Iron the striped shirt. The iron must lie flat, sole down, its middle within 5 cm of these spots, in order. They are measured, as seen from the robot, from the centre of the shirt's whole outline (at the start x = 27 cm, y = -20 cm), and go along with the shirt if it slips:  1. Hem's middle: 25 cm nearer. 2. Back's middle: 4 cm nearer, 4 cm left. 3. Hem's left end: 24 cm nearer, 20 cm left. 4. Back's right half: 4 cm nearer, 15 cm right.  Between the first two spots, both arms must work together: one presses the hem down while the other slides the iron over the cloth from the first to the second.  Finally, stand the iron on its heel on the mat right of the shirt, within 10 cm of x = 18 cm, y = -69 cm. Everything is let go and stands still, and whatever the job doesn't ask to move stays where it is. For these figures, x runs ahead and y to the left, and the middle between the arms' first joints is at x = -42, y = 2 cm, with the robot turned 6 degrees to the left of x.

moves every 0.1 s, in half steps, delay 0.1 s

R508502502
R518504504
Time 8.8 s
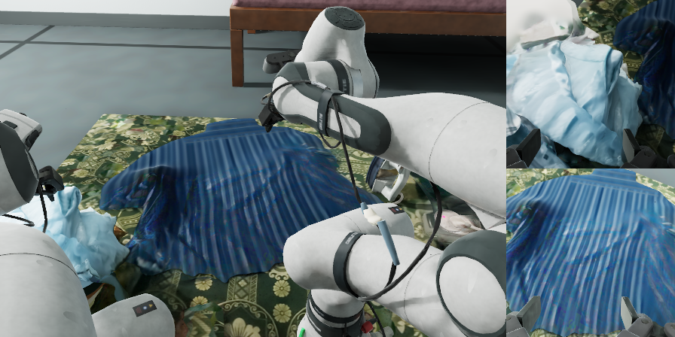C538 R517625449478586545591502542089e572581306 L388630383478588541590501544089e474582259

R541510510504502502500
R560516514506504501500
R582522518508504502500
R596526522508506502500
R607526525508506502500
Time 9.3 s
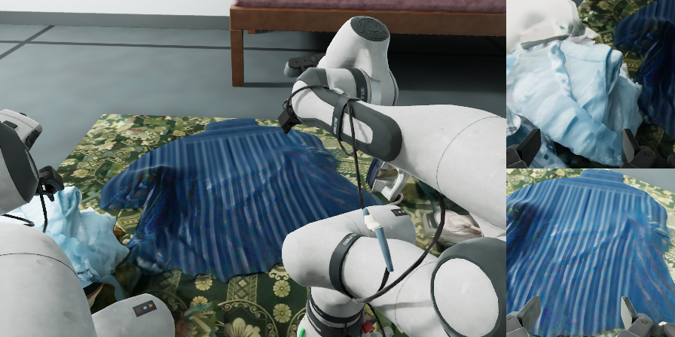C538 R532629452478584549592501539089e571583303 L388630383478588541590501544089e474582259

R607528525508506502500
R607528525508506502500
R608530528508504502500
R607530530508504502494
R610528529508506502494
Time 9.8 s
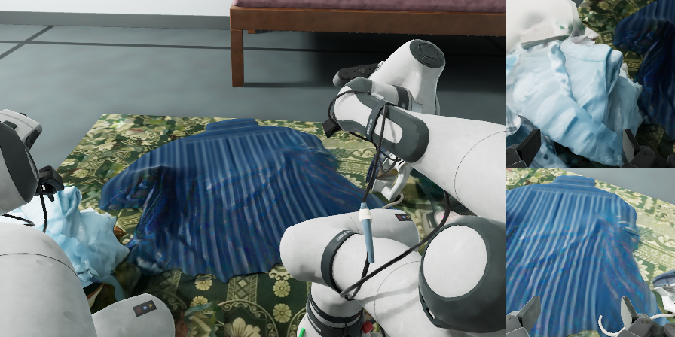C538 R560635459479580557594500534088e568583303 L388630383478588541590501544089e474582259

R608532528510506502494
R606536527510506502500
R603542525514504504500
R599544528514504502500e556500532
R596556527518504504500
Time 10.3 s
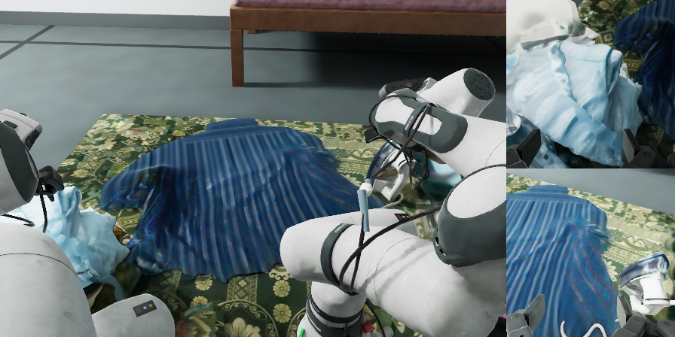C538 R591646466481572567596500528081e576580310 L388630383478588541590501544089e474582259

R593562523520504505500
R584574519523502506494
R578582518525502507494
R558592513532500508492
R549600509533498509500
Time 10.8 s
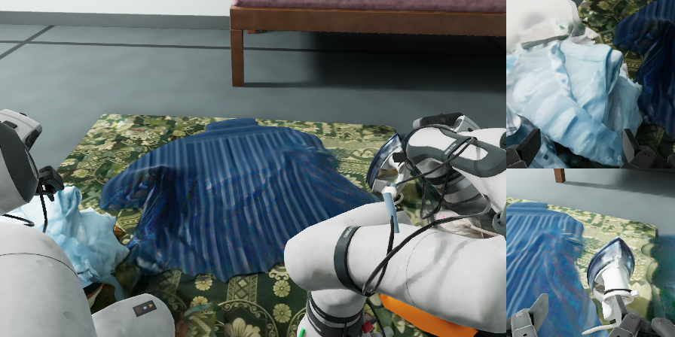C538 R611663470480558579597500525075e593591313 L388630383478588541590501544089e474582259

R538596504533500509495
R539588502530500507500
R528568502522500504500
R522556501519498502500
R514534502513498501500
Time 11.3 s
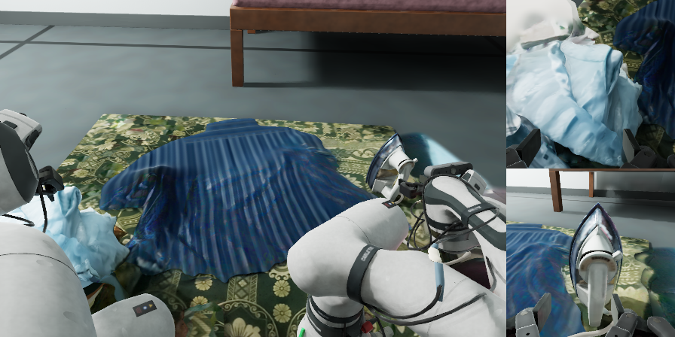C538 R619686471476534591597501525070e605628308 L388630383478588541590501544089e474582259

R509520500508500502500
R503506497
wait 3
R501502507
R501504516
R500510538504500502489
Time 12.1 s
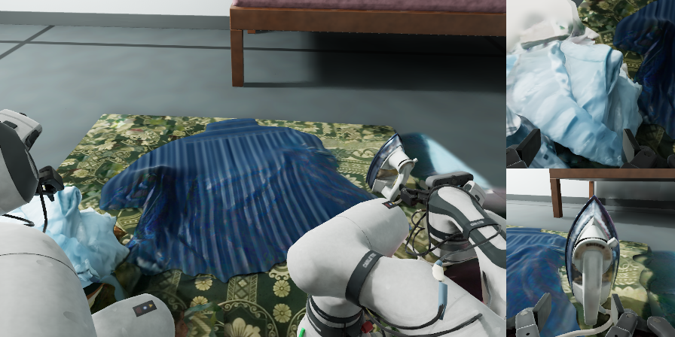C538 R621690471476529593597500525070e605638308 L388630383478588541590501544089e474582259

R502514554505500503489
R501520564505500503485
R498520565503500499494
R493516558501500498490e539504560
R490514555500500500495e533500557
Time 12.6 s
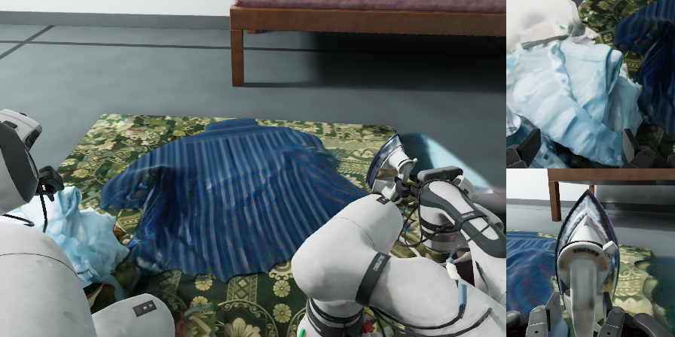C538 R620693485475526593597500526052e612644318 L388630383478588541590501544089e474582259

R494512537500500500493
R498506523
R501502507500502500460
R501502503499502502460
R499502502499500502460
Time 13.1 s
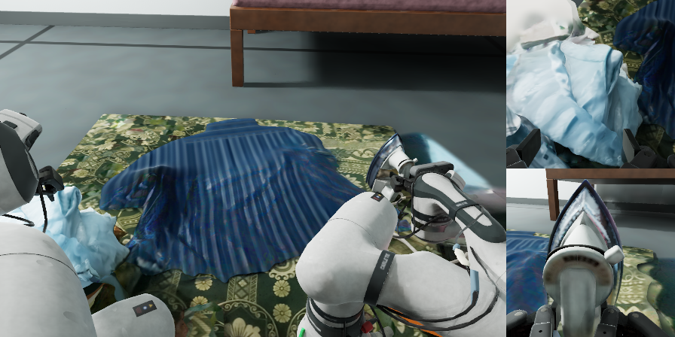C538 R618695492476526593597500525038e617645326 L388630383478588541590501544089e474582259

R498502504500500500467
R499502502500500500472
R499502502500500500472
R499502502500500500472
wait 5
R497500507498500499490 L505504503
R497496512496500498490 L509508504499498497500
R495492520490500498490 L520516509497494497500
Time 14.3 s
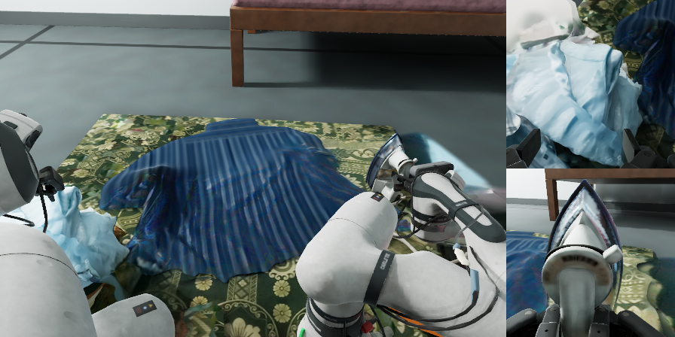C538 R618695493476527593597500525028e618640329 L389631383479589541590501545089e474582259

R493490525485500495490 L528518511498492495500
R491488533475500493490 L541528517496490494490
R491486538470500493490 L546534519495488491490
R491486542464500492490 L559544525493484490486
R491484544462502491490 L563546527492482488493
